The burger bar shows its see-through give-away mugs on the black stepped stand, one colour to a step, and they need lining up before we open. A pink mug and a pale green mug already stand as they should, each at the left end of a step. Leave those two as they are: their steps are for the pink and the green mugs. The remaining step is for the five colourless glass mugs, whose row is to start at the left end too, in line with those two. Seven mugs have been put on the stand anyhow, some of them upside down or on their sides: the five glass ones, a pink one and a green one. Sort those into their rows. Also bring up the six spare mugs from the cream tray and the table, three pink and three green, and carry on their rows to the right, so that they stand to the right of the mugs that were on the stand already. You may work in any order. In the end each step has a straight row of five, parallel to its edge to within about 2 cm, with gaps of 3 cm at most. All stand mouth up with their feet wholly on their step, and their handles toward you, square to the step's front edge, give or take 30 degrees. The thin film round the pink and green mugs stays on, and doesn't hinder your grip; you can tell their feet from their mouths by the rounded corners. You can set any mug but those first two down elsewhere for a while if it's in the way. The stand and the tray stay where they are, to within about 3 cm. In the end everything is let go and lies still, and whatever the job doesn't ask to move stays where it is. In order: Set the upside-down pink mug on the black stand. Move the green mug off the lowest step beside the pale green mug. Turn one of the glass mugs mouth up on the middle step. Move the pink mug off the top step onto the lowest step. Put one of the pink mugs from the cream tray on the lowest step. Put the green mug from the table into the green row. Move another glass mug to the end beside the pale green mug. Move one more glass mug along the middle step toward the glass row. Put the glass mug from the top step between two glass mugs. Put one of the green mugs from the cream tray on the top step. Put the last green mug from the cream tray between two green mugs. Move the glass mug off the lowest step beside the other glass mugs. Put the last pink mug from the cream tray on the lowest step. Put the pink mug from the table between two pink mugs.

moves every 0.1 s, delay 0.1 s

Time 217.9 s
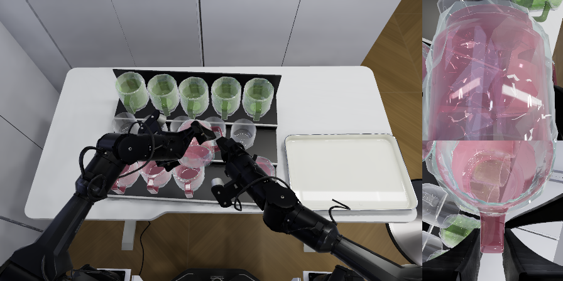C563 R501658329453534581470407521018 L489661329560572534568431525099

L476473482
L475472480500501501500
R500498497499500501490 L474478477503500505500
R500497496 L472484475506498508500
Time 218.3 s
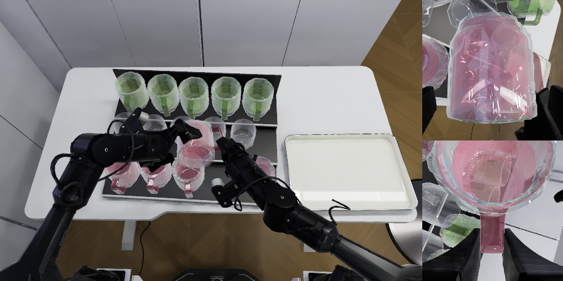C563 R501658329453534581470407521018 L481653325559572535569432524099

R496496496494505506490 L469494474508498513500
R492496497489509511490 L466503473509497516500
R489496500485513515490 L466512475507497519500
R487501502484514516490 L468516478506498521500
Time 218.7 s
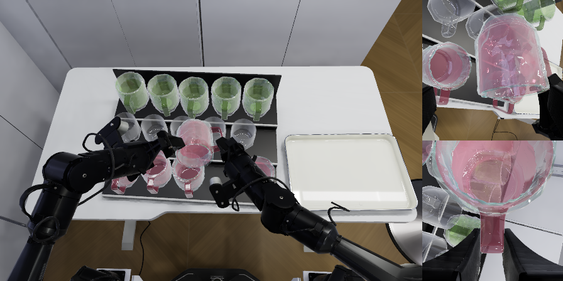C563 R499657328455536582480407530018 L469650317546575548579441516099

R488505501483515516490 L472518482506498522500
R489506501483515516490 L474518485505499522500
R492506499483516515490 L477517490506498521500
R494506498483516515490 L479515493507498519500
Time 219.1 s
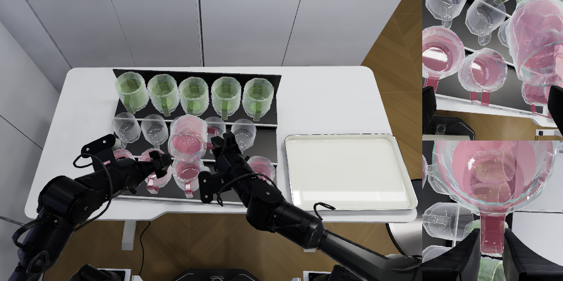C563 R496658329462543582502412547018 L461655311528579555591460510099

R497507496483516515490 L482513495509498516500
R498507495484516515490 L484511497511499514500
R500507493484516514490 L488509498510499510500
R501507492484517514490 L491507500510500507500
